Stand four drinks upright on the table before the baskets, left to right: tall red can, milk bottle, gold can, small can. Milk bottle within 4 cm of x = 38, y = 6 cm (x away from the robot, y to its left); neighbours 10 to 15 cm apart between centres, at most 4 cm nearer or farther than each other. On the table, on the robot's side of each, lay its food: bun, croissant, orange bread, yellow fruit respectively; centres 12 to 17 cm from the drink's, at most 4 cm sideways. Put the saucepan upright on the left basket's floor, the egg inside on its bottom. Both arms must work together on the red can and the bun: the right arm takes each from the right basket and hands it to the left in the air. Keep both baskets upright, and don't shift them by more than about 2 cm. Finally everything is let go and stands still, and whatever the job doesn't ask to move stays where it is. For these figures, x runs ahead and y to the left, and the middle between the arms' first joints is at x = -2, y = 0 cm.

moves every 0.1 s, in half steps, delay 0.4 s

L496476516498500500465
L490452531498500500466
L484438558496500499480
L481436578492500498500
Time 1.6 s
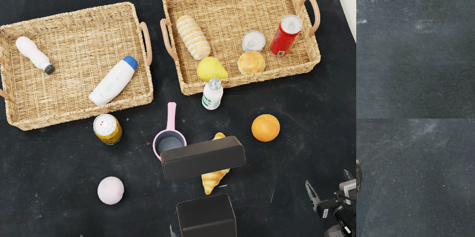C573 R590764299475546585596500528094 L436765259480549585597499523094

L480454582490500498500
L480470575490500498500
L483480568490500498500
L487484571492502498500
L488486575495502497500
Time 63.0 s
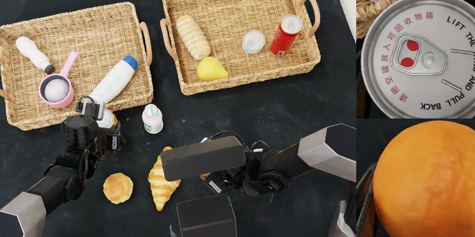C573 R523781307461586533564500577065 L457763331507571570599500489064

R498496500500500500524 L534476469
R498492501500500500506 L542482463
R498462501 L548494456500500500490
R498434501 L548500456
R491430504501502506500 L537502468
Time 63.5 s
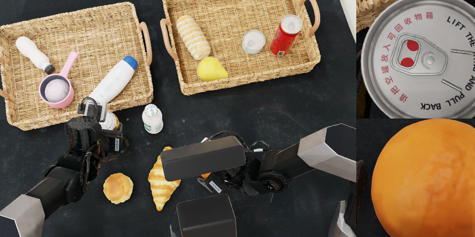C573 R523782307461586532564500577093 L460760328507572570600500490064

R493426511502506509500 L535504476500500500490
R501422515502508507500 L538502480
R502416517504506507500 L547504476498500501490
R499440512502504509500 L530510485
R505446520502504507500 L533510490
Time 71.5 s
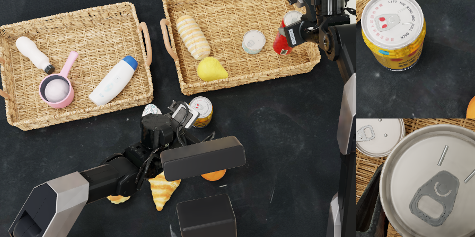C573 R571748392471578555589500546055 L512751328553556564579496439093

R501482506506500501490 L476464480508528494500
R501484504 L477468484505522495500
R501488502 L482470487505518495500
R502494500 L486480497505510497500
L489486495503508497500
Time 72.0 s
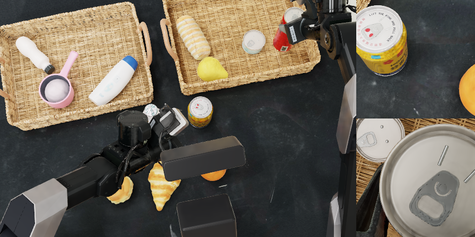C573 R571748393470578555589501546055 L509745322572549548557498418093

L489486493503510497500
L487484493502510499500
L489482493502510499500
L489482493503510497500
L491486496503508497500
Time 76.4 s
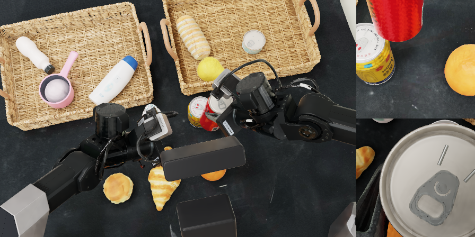C573 R522733331445573541565506576055 L505738317583543535538501408093

R480504479498496500490
R482504479500494500490
R484502482
R484502482
R484504482498496500490
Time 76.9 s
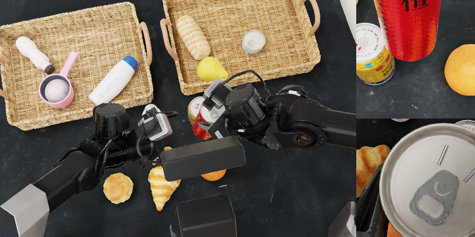C573 R518733326444573539563507577055 L505738317583543535538501408093

R487504486
R492502492
R493502494
R493502494
R495502495
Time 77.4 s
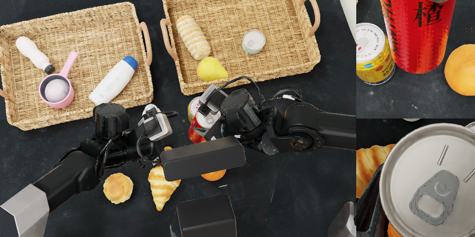C573 R516733323443573538562507578055 L505738317583543535538501408093

R495504495
R495504495
R497502495
hold
hold
hold
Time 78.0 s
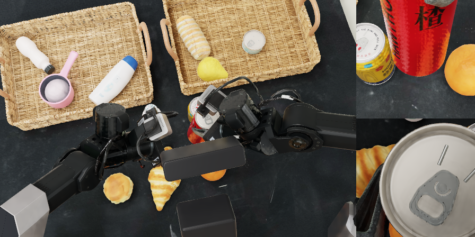C573 R515733323443573538561507579055 L505738317583543535538501408093

hold
L515520508
L526538512
L526542511
L529538507
L529526509
L529524509
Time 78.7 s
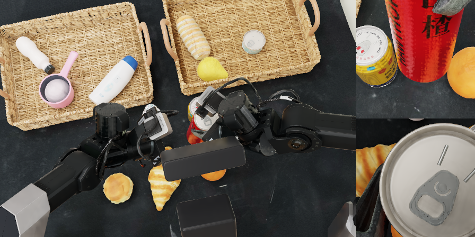C573 R515734322443573537561507579055 L507739319583542536539502408093

L525522508
L521518507
L517514508
L515512506
L515512506
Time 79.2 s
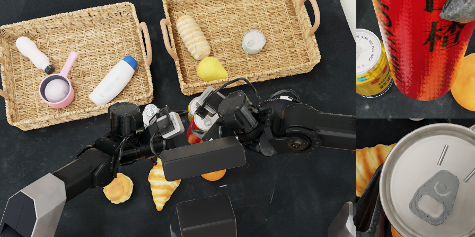C573 R515734322443573537561507579055 L513746320584543534538500407093

L517512506
L513510505
L510508502500500502460
L506504501500500502460
L504502501500500500460
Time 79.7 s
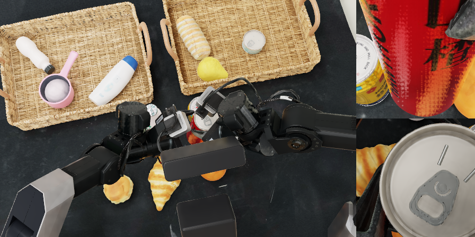C573 R515734322443573537561507579055 L515748322583543534538500407093

L502504500500500500460
L502504500500500500460
L502502500500500500460
L501502502500500500460
hold
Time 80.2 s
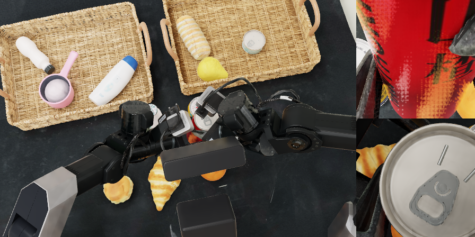C573 R515734323443573537561507579055 L516748322583543534538501407055

L500504500
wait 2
R500498502502500500517
R500498500502500500517
R502496499500500500514
R508506494 L501484502
R503508495 L501476506507498496490
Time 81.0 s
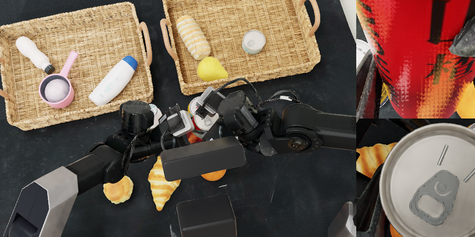C573 R515734323443573538561507579056 L517748322583543534538500407055

R503508497 L499478504505500495490
R502510499 L500486502
R502510499 L500492502
R500510498
R500510498
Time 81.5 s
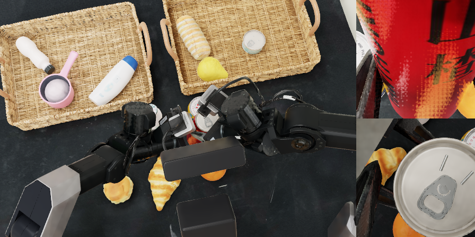C573 R515731323441571538561508579070 L517750322583545534538500407055

R500508498
R500506498
R500504500
hold
R509496498
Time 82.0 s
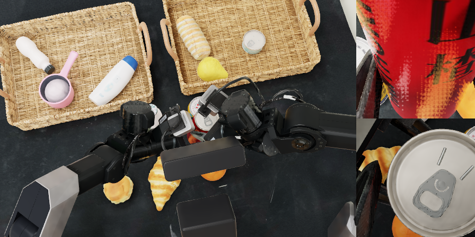C573 R515731323442572538561508579070 L517749322583544534538500407055

R516488496
R531470493
R540452489
R545442511 L484504482500494500490
R543444535500502502500 L467506465502488500490
R529462534 L470504470502490500490
R522482545500504500524 L466498469502488499490
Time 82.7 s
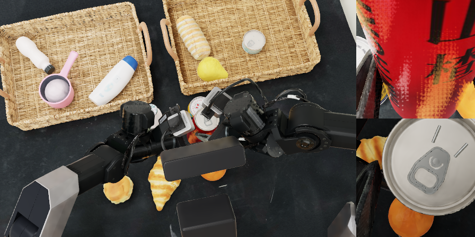C573 R520729321444574538561506579070 L517749322583544534538500407055

R525494558499502496524 L459500467503484497490
R530494571501506496513 L452504459500486498490
R528496573501506496500 L447504464502484499490
R527502575501506496500 L440504469502482499490
R524504572501506496500 L442506469502482499490
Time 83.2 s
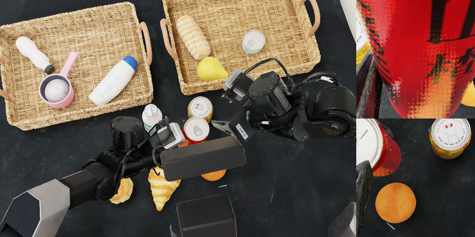C573 R528721330444574537562508578092 L509751315580543542547501412055

R526512572499506494500 L438506477502482499490
R525518574499506494500 L434506482502482499490
R522522571499506494500 L435506486502482499490
R520530569499506494500 L437506495502484499490
R520538571499506496500 L435508503502482499490
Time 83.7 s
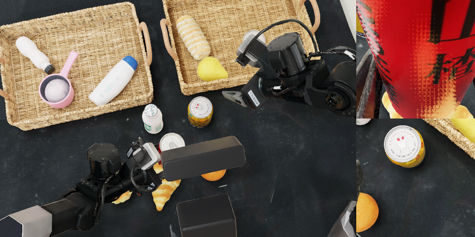C573 R534720344446575539564506577093 L498752308575541552557500418055

R521540567499504496500 L436508509502482500490
R522546563498504493500 L439510514502484499490
R522552561498506493500 L439510522502482499490
R521554559497504495500 L440512525502482500490
R519556556499504496500 L449514533500484500490
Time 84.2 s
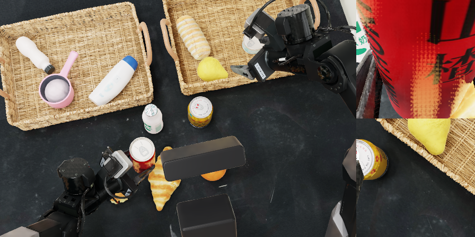C573 R540725362450576541567504574093 L480755307566540563569501427055

R519560556499504496500 L451516541500482500490
R517558549499504496500 L454516544500482500490
R517564547497504495500 L461520550500484498490
R516566545 L466526555500484498490
R518566544497504495500 L468530554498484500490
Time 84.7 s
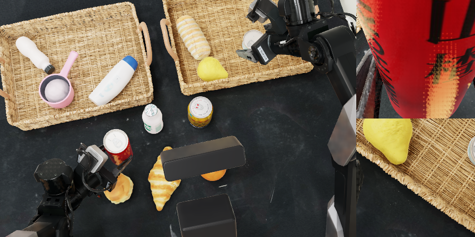C573 R544735374453578542569503572093 L468755313558537572578501437055

R517570541497504495500 L473546543496482499490
R515570541499502496500 L477554534498482500490
R516566537499502496500 L484562525498486500490
R511546523 L489552512496490499490
R508536518499502498500 L493546504496494501490
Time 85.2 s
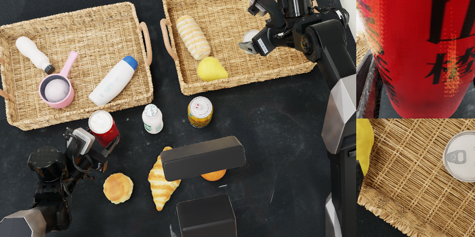C573 R548749385457579543572501570093 L459759326547535581586501450055

R508534518 L496540501
R509530521 L495538503
R508528516499502498500 L496536501496496499490
R507526514 L496530499
R505520512 L496526499
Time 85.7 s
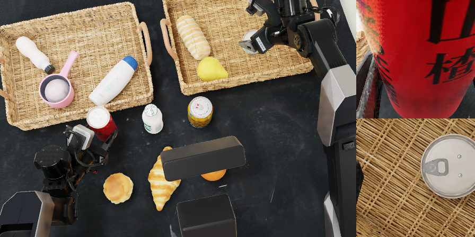C573 R550759391459581543573501569093 L457768329542534584589500455055

R508518510 L496524499
R508516510 L496522499
R505514512 L496524499
R506514510 L496520499
R505510505 L499516498
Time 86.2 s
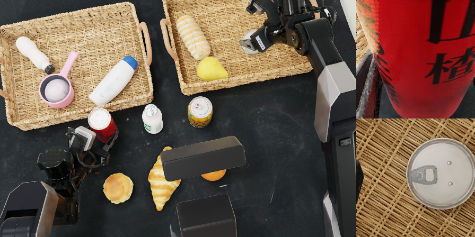C573 R551765394460581543574501568093 L456773330541534584590500456055

R503504503 L499510498
L499510498
L497510497
L497510497
L499508498
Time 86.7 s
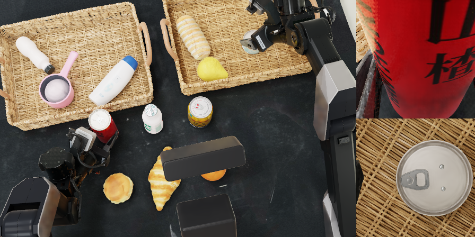C573 R552767395460581543574501568093 L456775330541534584590500456055

L499508498
L499508498
L499508498
L499506498
L498504500
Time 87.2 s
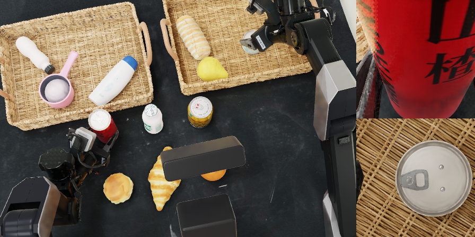C573 R552767396460581543574500568093 L456775330541534585590500456055

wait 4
R502522500500502498500 L498502500500498500535
R502546499 L499502498498498500535
R501560494 L501500496498498500528
R501560494 L501492496500500500508
R503550497 L496472484
R503542497 L490450473
R502522499498500500460 L479432468
R500508498498500500460 L471424466504498501500
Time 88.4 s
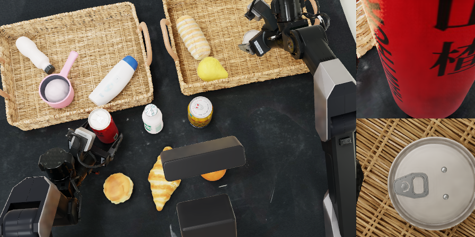C573 R552777396461581543574500568093 L455776330540535585591500458088

R500504500500500500460 L477442476
R500502500500500500460 L472440479504496501500
R500502500500500500460 L461444474498496501500
R500502500500500500460 L465444481501496502500
L463442485503496503506
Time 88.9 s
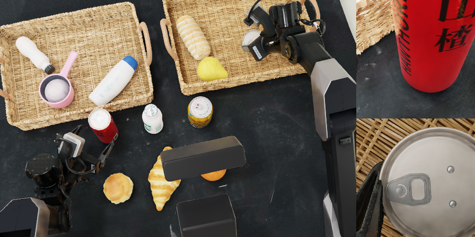C573 R552781396461581543574500567061 L450766323538537585591500459088

L453448480498494501506
L458454486499494504500
R500486500 L460452488501496504500
R500474500 L456460485497496503500
R500468500 L456462487499496504500
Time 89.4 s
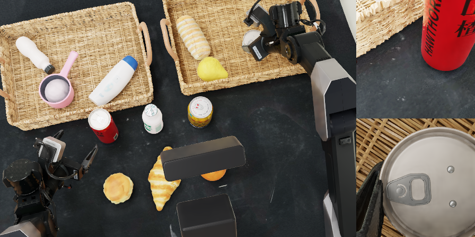C573 R552781396461581543574500567061 L440758317535543583593497463093

R500474502 L477472494
R499468504 L483478496501498502500
R499464504 L481482493500498502500
R499460506 L479480495
R499464504 L484482496500500502500
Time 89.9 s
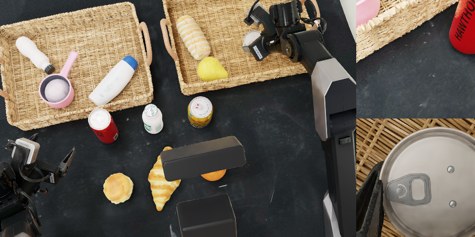C573 R552780395461582541574501568061 L430751314531545583594497467093

R499470504 L488486497
R498472501 L490486498
R497474503 L490488498500500502500
R498474501 L490488498
R498476501 L492488498
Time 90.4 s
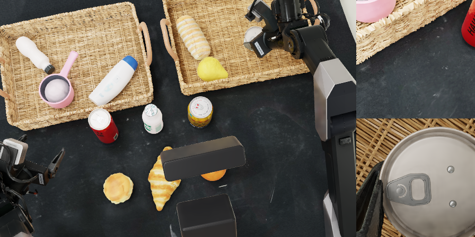C573 R552775395461582541574501567061 L425748313529547583595497468093

R498482501 L496492501
R498486501 L500496502
R498490501
R498492501 L504498501
R498492501 L504496501
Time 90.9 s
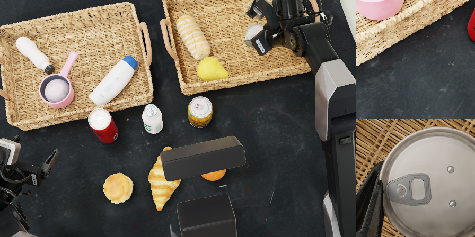C573 R552772395461582542574501567061 L422746312528548583595498469093

R498492501 L504496501
R498492501 L504496501
R498494500 L502498500
R498496500
hold
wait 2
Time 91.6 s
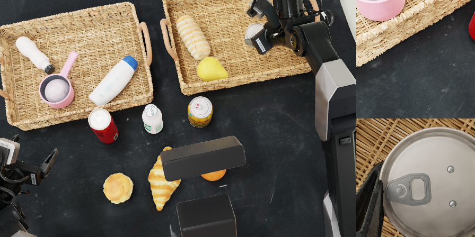C573 R552771395461582542574500567061 L422746312528548583595498469093

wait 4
R498470489
R497442479
R492436457
R486446441
R489468446
R491476444
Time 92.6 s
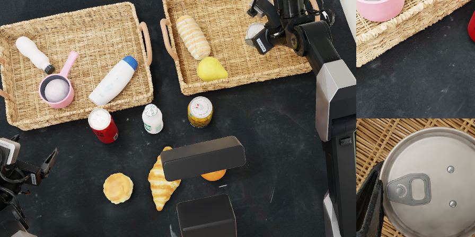C573 R553767393462583541574501567061 L422746312528548583595498469093

R491486436
R488490431
R488486431
R488488429
R487492419
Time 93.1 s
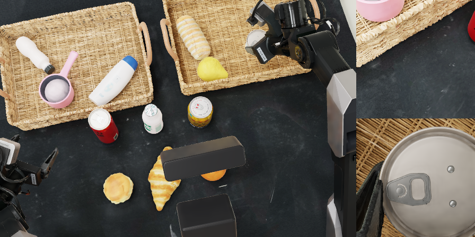C573 R551761381462582543574499567061 L422746312528548583595498469093

R492490449
R492500451500500500490
R491516444
R486528422
R493516451
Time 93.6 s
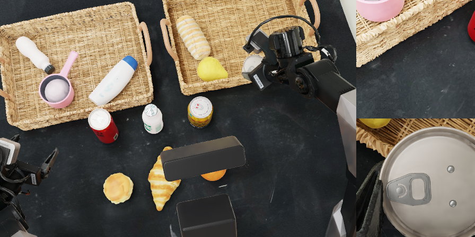C573 R548761365461582542573500568061 L422746312528548583595498469093

R494528468
R494548476
R494568464
R498552473
R499544485
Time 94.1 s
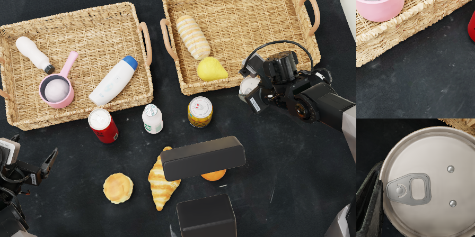C573 R546764355462581544574499567061 L422746312528548583595498469093

R497540495
R499542498
R501540496
R501536496
R503528497
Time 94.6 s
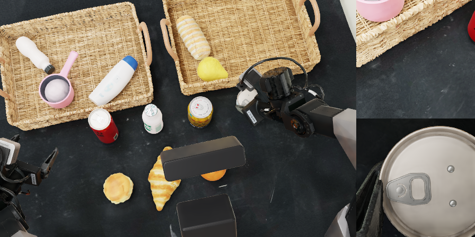C573 R546775350461581544574499567061 L422746312528548583595498469093

R502524499
R502522500
R502522500
R500522498
R502518499
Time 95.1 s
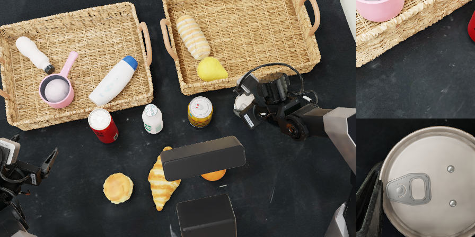C573 R546782349462582543574499567061 L422746312528548583595498469093

R502512499
R502508499
R502508499
R502508499
R502508499
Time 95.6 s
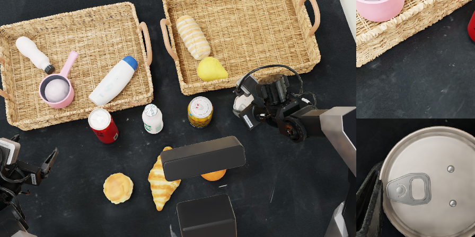C573 R545784350461581544574500567061 L422746312528548583595498469093

R502508499
R502508499
R500506498
R500506498
R501506496
R501504496
R501504496498500500534
R501504496498500500534
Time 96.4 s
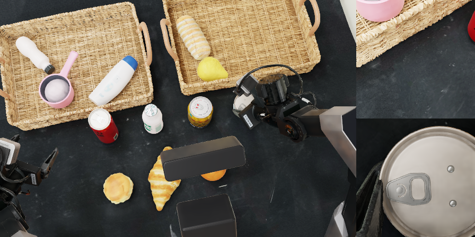C573 R545784350461581544574500567061 L422746312528548583595498469093

R501500496498500500528
R500486502501500502509
R499454504
R499426504
R487392518505514503500
R475376527505524505500
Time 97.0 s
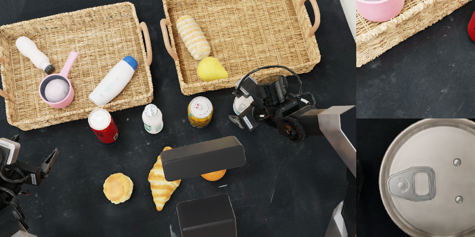C573 R546786349462582542574500567093 L422746312528548583595498469093

R453390542504524509500
R441410558502526507500
R436450559501522504500
R431484555499518504500
R444502542495514503500
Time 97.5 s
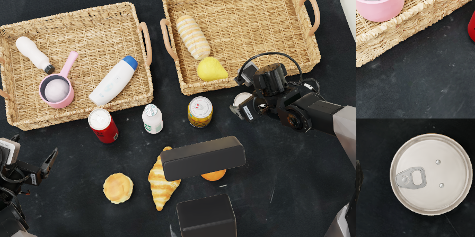C573 R544766353469583545583501556093 L422746312528548583595498469093

R447506539495512503500
R456506537498512501500
R457504531500510502500
R468506521500506502500
R473506516500506502500
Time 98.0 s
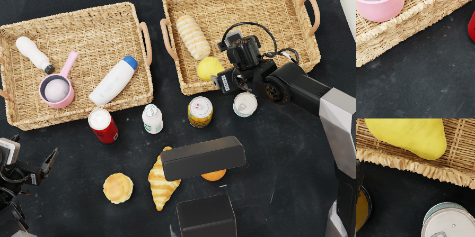C573 R532759366476583549592503540093 L422746312528548583595498469093

R478504513500506502500
R479504511500504502500
R481502510
R481502510500504502500
R481500510499504504500
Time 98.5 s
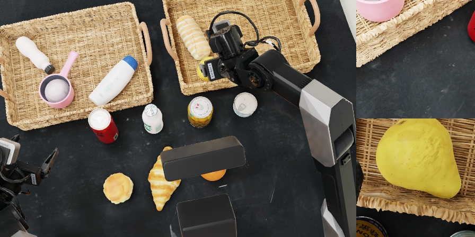C573 R526761372480584551594503533093 L422746312528548583595498469093

R481502510499504504500
R486500507
R489498502
R494496499
R494492499
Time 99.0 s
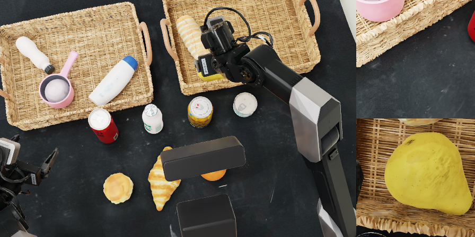C573 R524762374481584551595504530093 L422746312528548583595498469093

R494490499
R494490499
R496492499
R498494500
hold
hold
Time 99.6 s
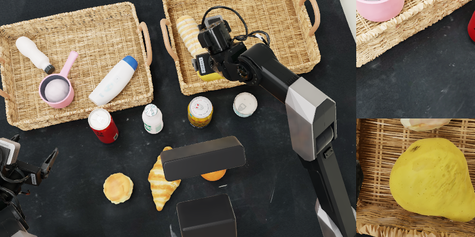C573 R522762375481584550596504529093 L422746312528548583595498469093

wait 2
R503526497493504494500
R504552493486508490500
R502572492482508487500
R501584496483506486500
R500572500490502491500
R503562503495502495500
R508536500497502495460
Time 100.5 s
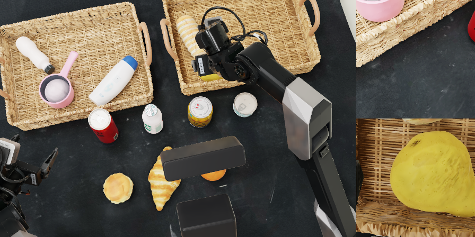C573 R522767373485588545597503525093 L422746312528548583595498469093

R507510504500500498460
R505500505502500500460
R507498506502502500460
R507498504500502500460
R507498506500500500460
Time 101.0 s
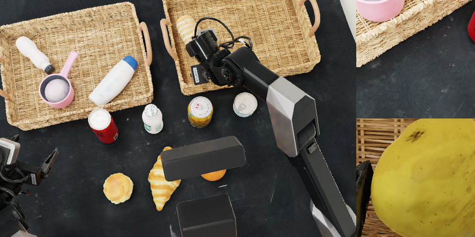C573 R522779372490591541597500524072 L422746312528548583595498469093

R503480505
R501462502502500500490
R497440503509500506490
R496428499512500509490
R495446497508500508490
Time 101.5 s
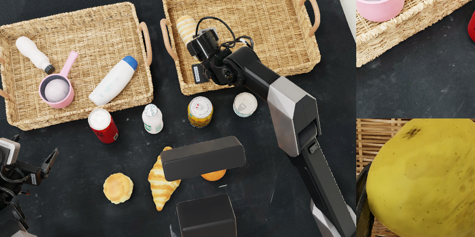C573 R523778373491591541597499523070 L422746312528548583595498469093

R496468499505500505490
R498492500
R497502497
R495504497
R497502497
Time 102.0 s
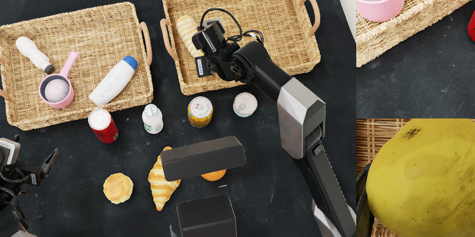C573 R523766374487587547597503523070 L422746312528548583595498469093

R497502497
hold
hold
hold
hold
hold
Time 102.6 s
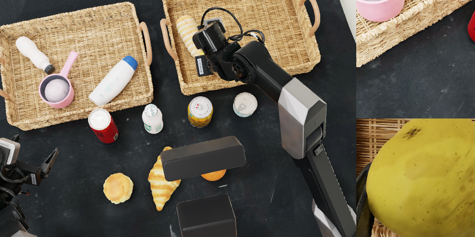C573 R523766373487588546597503523070 L422746312528548583595498469093

R508482485
R513466470
R524462450
R535460443501502502490
R531472456
R529476458
R533482448500502500490
R537490433
R538484437
